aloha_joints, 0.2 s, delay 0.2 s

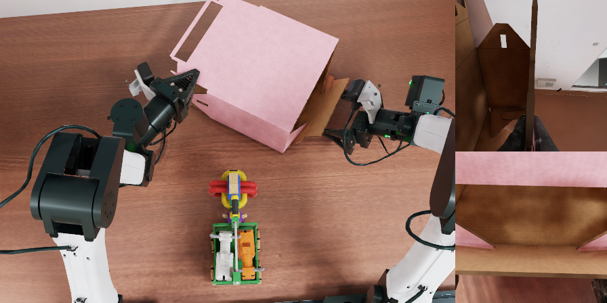R joints -18 117 57 -5 -61 -60, 405 -223 59, 46 77 -45, 85 -53 -3, 96. L joints -10 126 49 76 31 -90, 482 73 128, 75 -66 -2, 3 -1 100, 2. Camera 38 20 909, 33 -1 -94, -7 -100 -1
[-0.178, 2.203, 0.852, 1.332, 0.547, -1.565, 0.03, -0.321, 2.040, 0.988, -0.080, -1.058, -1.043, 1.00]

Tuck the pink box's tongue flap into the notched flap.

[-0.187, 2.200, 0.850, 1.325, 0.547, -1.565, 0.00, -0.307, 2.002, 1.008, -0.058, -1.048, -0.978, 1.00]
